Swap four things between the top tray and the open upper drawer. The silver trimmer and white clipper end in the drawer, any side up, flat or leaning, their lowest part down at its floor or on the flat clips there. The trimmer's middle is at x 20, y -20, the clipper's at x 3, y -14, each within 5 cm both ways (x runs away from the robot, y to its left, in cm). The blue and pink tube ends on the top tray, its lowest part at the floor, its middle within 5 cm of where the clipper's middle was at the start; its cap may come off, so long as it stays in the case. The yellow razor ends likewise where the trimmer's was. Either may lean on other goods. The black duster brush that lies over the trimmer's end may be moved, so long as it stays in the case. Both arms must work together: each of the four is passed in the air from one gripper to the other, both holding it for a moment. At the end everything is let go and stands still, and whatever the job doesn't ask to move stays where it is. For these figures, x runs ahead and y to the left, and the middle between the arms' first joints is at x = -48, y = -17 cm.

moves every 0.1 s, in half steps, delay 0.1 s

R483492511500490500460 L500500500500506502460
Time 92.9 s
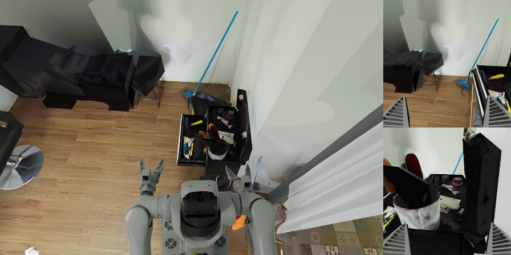C558 R569799370495538592600499505119e556727218 L441796379497537593600499503119e445741217

R465484522500480500460 L500500500502512502460
R431466546502464502460 L502502502502526502464
R410454563502452502473 L502500504502536506489
R398442575504448498481 L508498508500542508500
R396436578506450494500 L513498513497544510500
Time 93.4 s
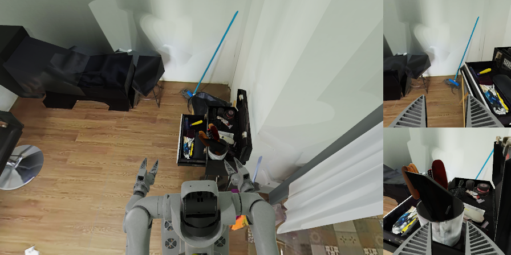C558 R556793379471539587595500532049e569742223 L440796379515537592599503483063e436741219

R405430583511454489500 L519498519491544512500
R417428586515458483500e627638673 L525496523489544513500
R445428585518464471500e630598695 L534492532485542515500e373516585
R471432587518468461500 L538490538483540515500e368512607
R490448576508462462500 L546488545483536517500
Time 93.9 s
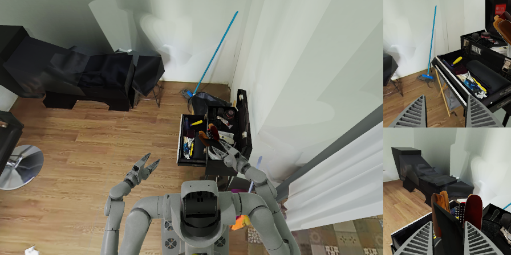C558 R537779398447540575576483562047e599772259 L445796384542549577585509448063e411746234

R501462562496454468500 L547486549485530517500
R511474557486456469500 L557482559489526513500
R515480553482460469500 L564482570493522512500
R521484547482472471500 L564478580501516510500
R526480543485480473500 L562476581506514508500
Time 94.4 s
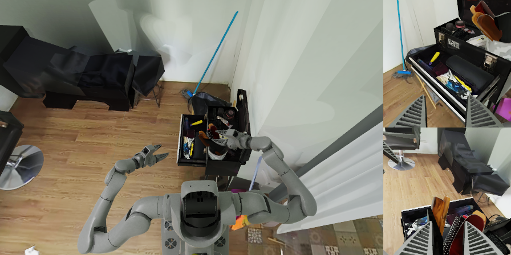C558 R536775409437562546542478588047e625759307 L461794397552561559569510429063e388747268

R524480535489488477500 L560476579508512506500
R526474535495496480500 L554476579508510506500
R522472531497500482500e494458570 L550476573508508506500
R522468531497502482500e480484573 L544474571508508508500
R514470529495504484500 L542474566508508508500
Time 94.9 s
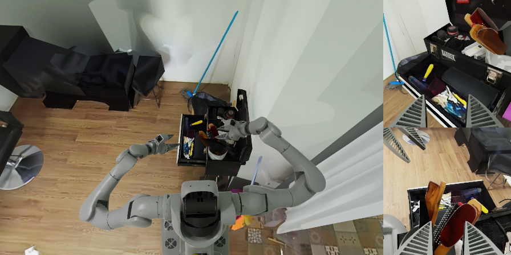C558 R541778414447579532531483594047e630738328 L478793412556562555561514422063e383745298

R516470529495506482500 L538470568508508506500
R518472529495508480500 L540470566508508506500e511478593
R517474527495508480500 L542472568508508508500e517480595
R513474523499508484500 L544470571507510510500
R509474521501506486500e500412528 L550468573507512510500
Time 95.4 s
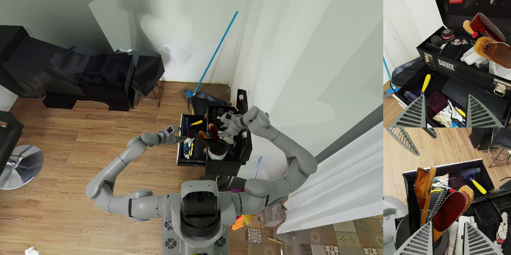C558 R545779417463589525533487593047e623731344 L490793425556565551552519417063e387741322

R517472525503508488500 L556466573505512510500
R518460533505508488500 L558468573505514510500
R517472527501508488500 L552470567505514510500
R512470529503508486500 L549470561506512508500
R517478527499510482500 L543472550504510508500
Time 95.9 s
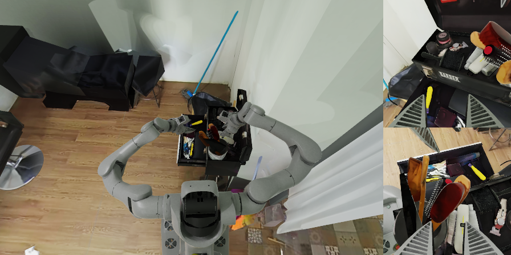C558 R549780418476595522537488592047e621712350 L503791439555570545540525412063e397736345

R520478529497512478500 L540476542502510508500
R526482539494514472500 L532478536504508506500
R530496538488514465500 L528482532504506504500
R528510542484510465500 L517488517
R526528535480508471500 L508490508e502482506
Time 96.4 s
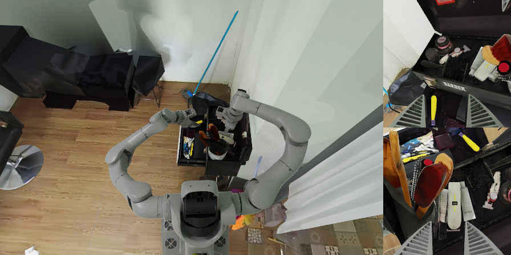C558 R557782423501599512545489589047e607691361 L511789447554573541532527409063e405730356

R527558527475502481500e401480547 L502496504e498486502
R521578523471496488500e412508543 L498494506
R515580525476494497500 L498496502
R514598509476494503500
R518594495482498505500
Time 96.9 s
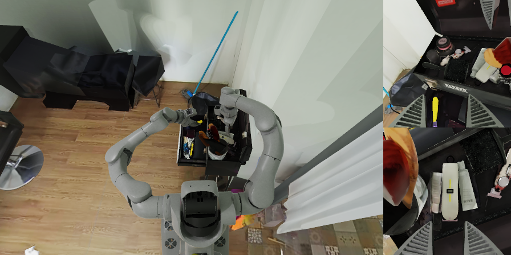C558 R564799429513599490545503589047e587692372 L511788448554573542532528409063e406728357

R517580491486498505500
R517562489490500503500
R515550489494500502500
R508528492
R506512498
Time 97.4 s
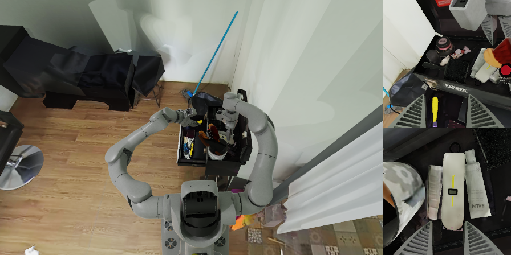C558 R567815427510598480544513589047e586704375 L511788448554573542532528409063e405728357

R504504502
R504502502
R504502502
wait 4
R502516500498502500500
R500532500498504498500
R496542496496506498500
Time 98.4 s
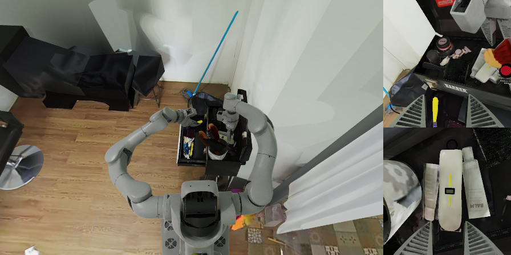C558 R568817428511597480545513588047e585706375 L511788448554573542532528409063e405728357

R496542496498506498500
R494534496
R492526496
R492522496
R492520496
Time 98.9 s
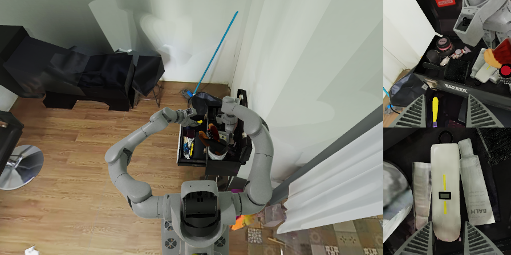C558 R569826428512597479547513587047e583713376 L511788448554573542532528409063e405728357

R490512497
R490504497e488498503
R490500499498500502485
R494496504500500500485
R492496502500500500493
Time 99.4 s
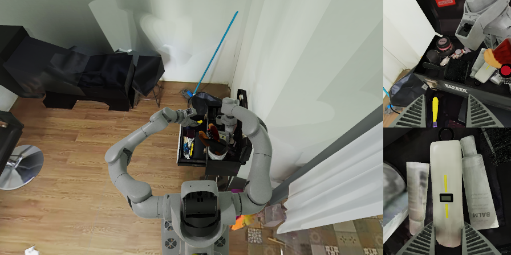C558 R569828427512597479548513587039e582714376 L511788448554573542532528409063e405728357

R494498498500500500493
R496498500500500500493
R496498500
R498498502
hold
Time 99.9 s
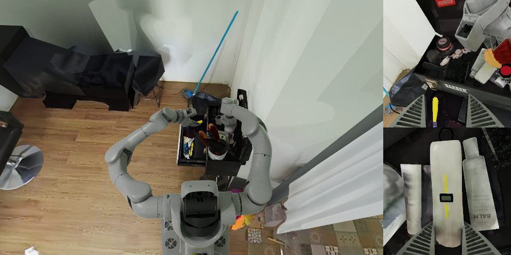C558 R568828427512597479547513587039e581714376 L511788448554573542532528409063e405728357

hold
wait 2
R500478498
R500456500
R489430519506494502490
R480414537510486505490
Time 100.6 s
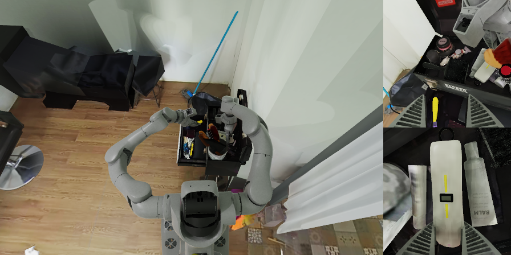C558 R567823427512597479547513587033e581710376 L511788448554573542532528409063e405728357

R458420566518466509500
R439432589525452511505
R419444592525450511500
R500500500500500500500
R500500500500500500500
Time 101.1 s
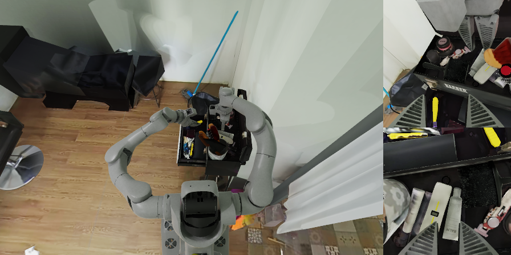C558 R556807442508600495521503598031e582699375 L511788448554573542532528409063e405728357

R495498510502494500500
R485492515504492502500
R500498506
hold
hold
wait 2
